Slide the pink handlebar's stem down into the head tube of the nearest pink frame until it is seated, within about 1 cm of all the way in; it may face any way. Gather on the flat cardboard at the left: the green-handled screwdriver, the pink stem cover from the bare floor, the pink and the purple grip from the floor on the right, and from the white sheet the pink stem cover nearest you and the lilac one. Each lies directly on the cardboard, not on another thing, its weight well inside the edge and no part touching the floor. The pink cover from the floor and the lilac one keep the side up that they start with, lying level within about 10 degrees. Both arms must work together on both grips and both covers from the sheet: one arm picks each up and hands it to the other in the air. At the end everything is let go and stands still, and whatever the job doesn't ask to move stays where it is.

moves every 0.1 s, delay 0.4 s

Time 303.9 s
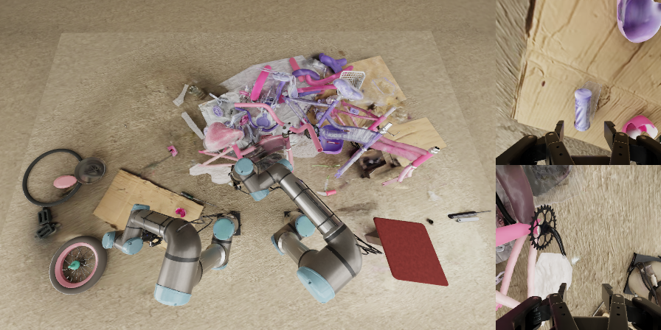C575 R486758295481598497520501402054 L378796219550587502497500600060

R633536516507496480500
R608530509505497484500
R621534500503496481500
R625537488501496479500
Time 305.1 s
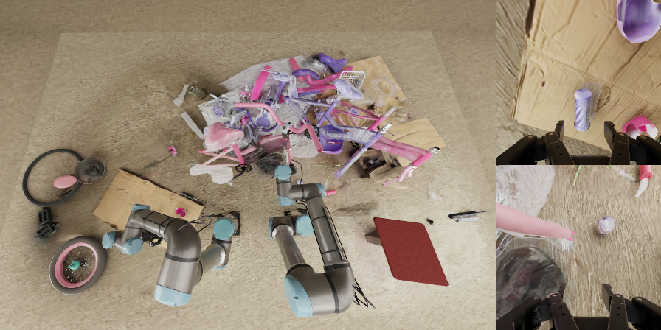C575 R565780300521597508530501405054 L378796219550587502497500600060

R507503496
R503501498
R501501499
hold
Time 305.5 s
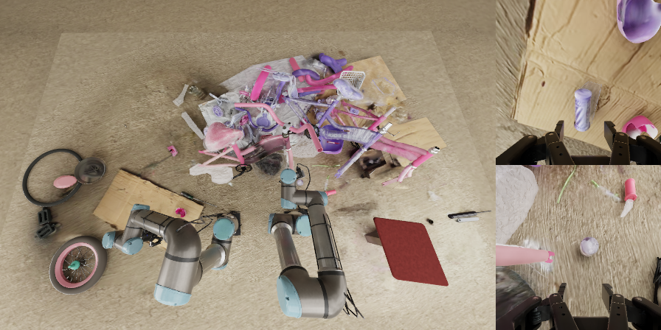C575 R575784295528596505531496405054 L378796219550587502497500600060

hold
R503501501
R511503505
R524506510499501501500
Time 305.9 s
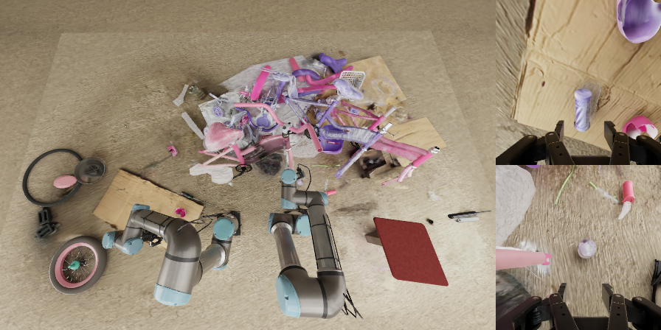C575 R576784295529596504531495405054 L378796219550587502497500600060

R541509515498502501500
R559513517497504502500
R576516516497505502500
R592519511497505502500
R604521503497506501500
R612522492497506501500
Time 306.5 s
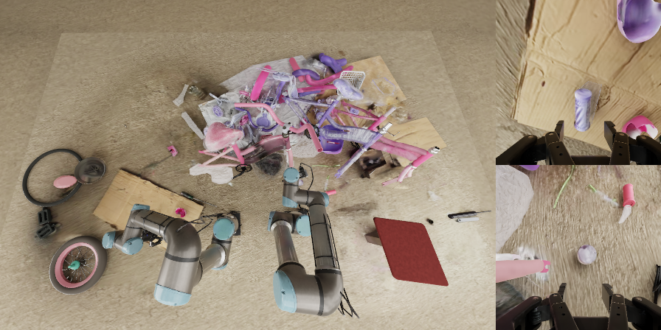C575 R583786297528596503529494405054 L378796219550587502497500600060

R615523480496506501500
R614522469496506501500
R607521459496506501500
R597519453497505500500
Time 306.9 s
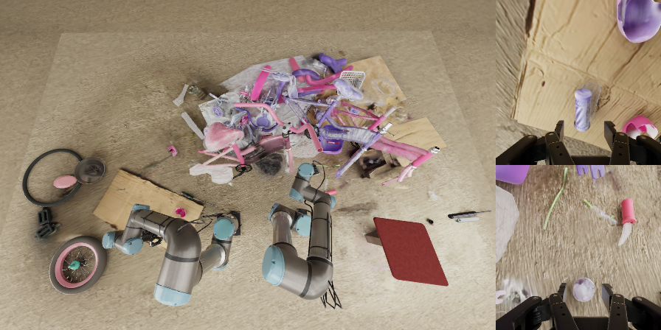C575 R605790300527596498525491404054 L378796219550587502497500600060

R583516451497505500500
R566513455498504500500
R548509464498503500500
R530506476
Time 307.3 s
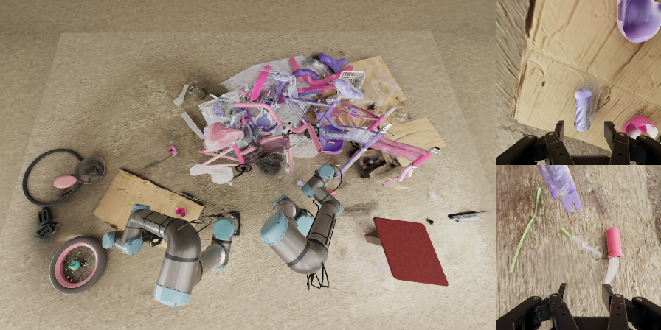C575 R632796292526596494520488403054 L378796219550587502497500600060

R517503486
R509502493
R504501497
R502500499
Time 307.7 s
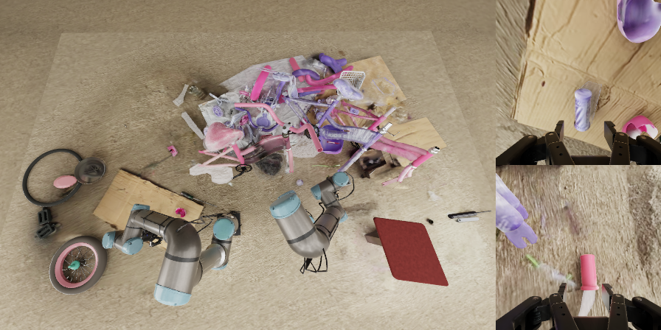C575 R647799282526596491517486402054 L378796219550587502497500600060

hold
hold
hold
R501507501
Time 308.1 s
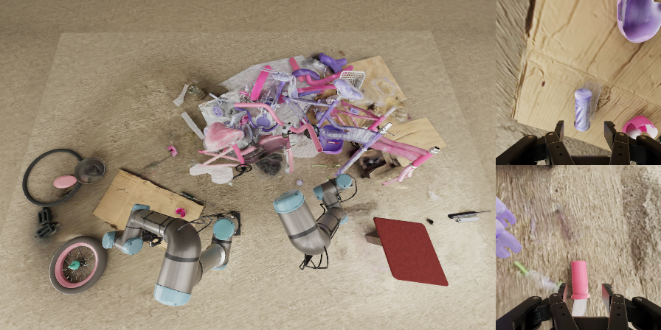C575 R649799280526596490516486402054 L378796219550587502497500600060

R500524500500498500500
R498539499500497500500
R497542498500497500500
R497534498
R497522498
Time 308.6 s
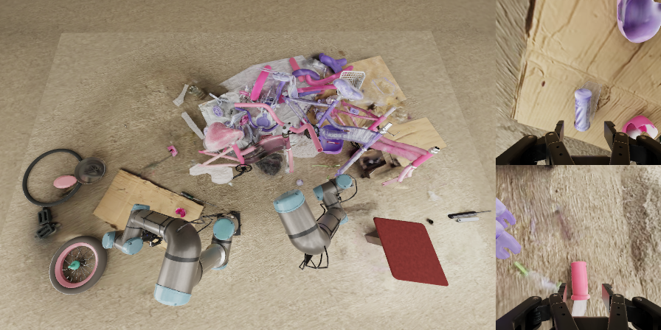C575 R650800280526596490517486402054 L378796219550587502497500600060

R498512499
R498506499
R499503500
hold
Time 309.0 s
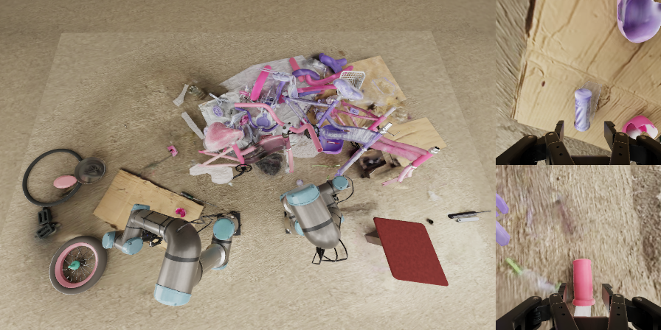C575 R649809280526596491519486403054 L378796219550587502497500600060

hold
hold
R500499500500500500460
R500499500500500500460
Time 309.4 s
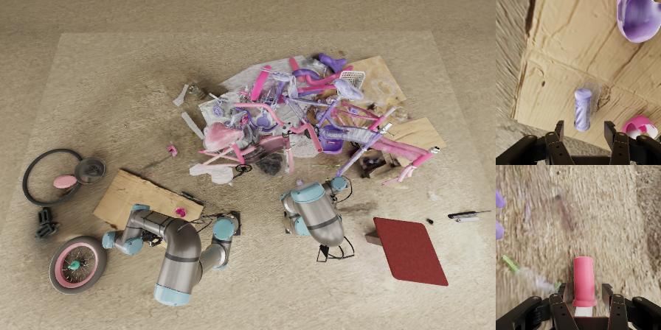C575 R649811280526596491519486403054 L378796219550587502497500600060

R500499500500500500460
hold
R500499500500500500461
R500500500500500500472
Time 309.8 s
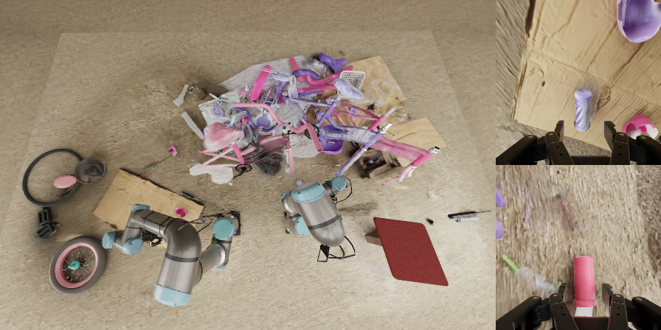C575 R649811280526596491519486403053 L378796219550587502497500600060

R501500500500500500472
R501500500500500500472
hold
hold
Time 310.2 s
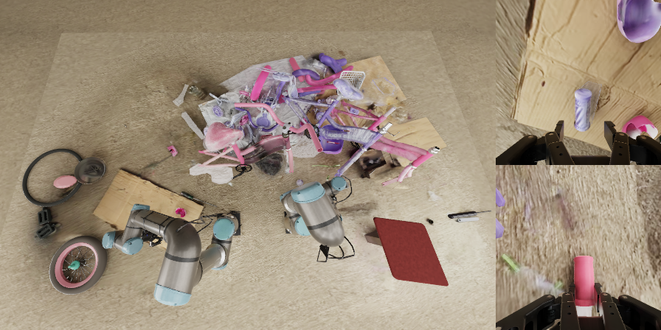C575 R648811280526596491519486403028 L378796219550587502497500600060

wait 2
R500494500
R500488500
R500482500
R500479500
R500477500
R499476500
R499476500
R499476500
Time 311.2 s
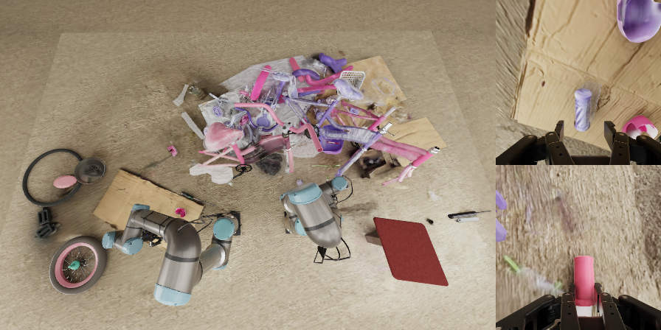C575 R649808280526596491519486403028 L378796219550587502497500600060

R499482500
R500488500
R500493500
R500496500
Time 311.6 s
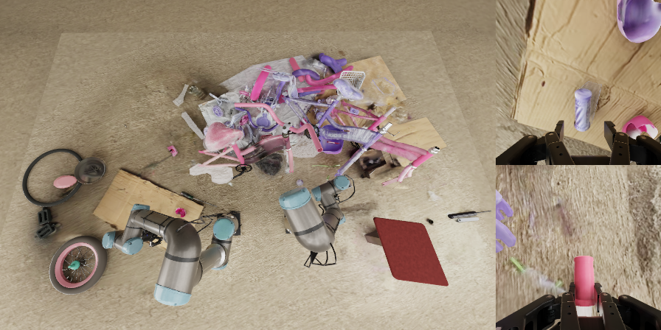C575 R649802280526596491519486403028 L378796219550587502497500600060

R500498500
hold
hold
hold
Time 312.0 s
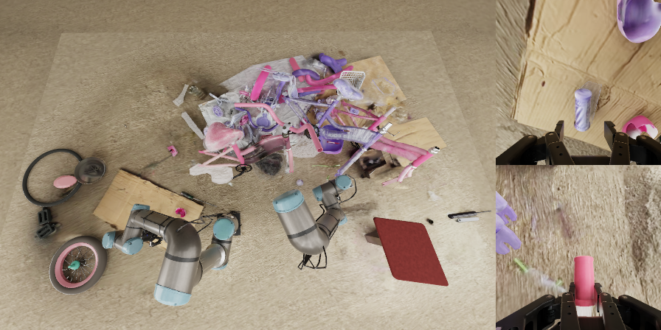C575 R649800280526596491519486403028 L378796219550587502497500600060

hold
R497499503500498500490
R489497509499492500490
R477494519497482500490
R462490529495471501490
R445486537493460501490
R430482542491450501490
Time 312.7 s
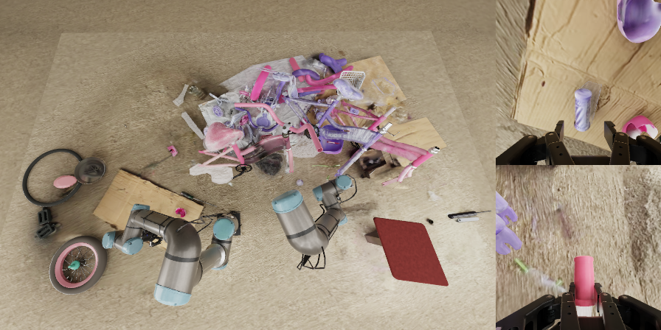C575 R648799280526596491520486403028 L378796219550587502497500600060

R415479542490442500490
R404477538489436499490
R396475530488432499490
R392475520487430498490
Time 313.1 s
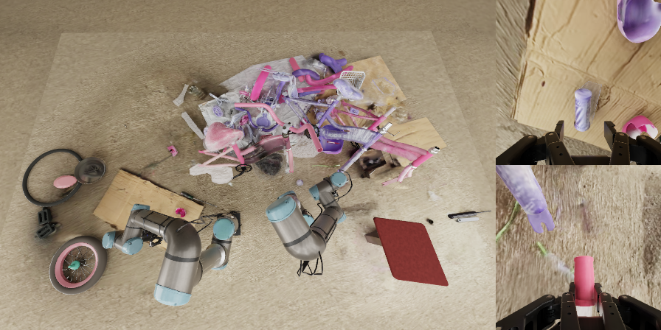C575 R639796287527596494544482412028 L378796219550587502497500600060

R393475510487430497490
R398477499488432496490
R407479491489437496490
R420482485491445496490
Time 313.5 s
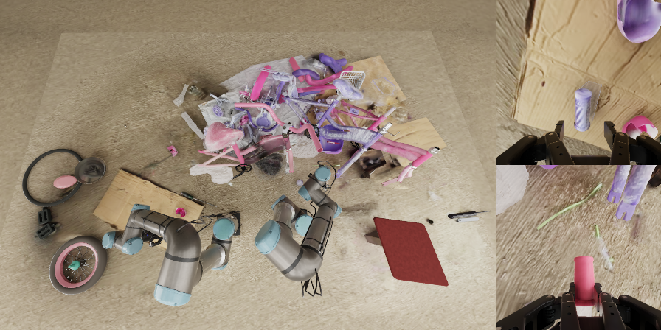C575 R616791297529596501582475449028 L378796219550587502497500600060

R436485484493455496490
R454489486495467497490
R471493490497478498490
R484496494498487499490
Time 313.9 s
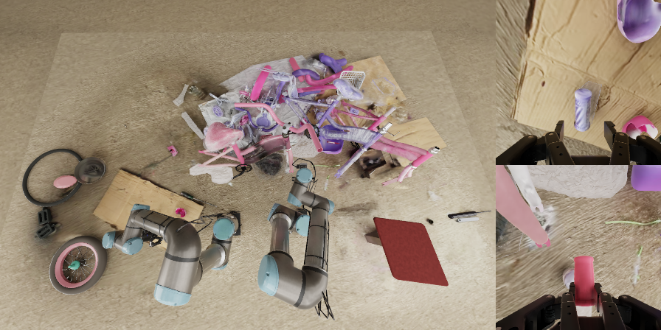C575 R591785297529595508596470503028 L378796219550587502497500600060

R492498496499493499490
R497499498499497499490
hold
hold
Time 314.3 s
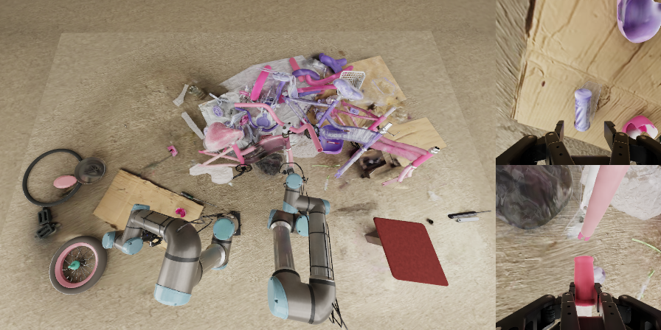C575 R581783294529595512591469529028 L378796219550587502497500600060

R494498503500497501490
R478492513500488503490
R451483525499474506490
R418472536498458510490
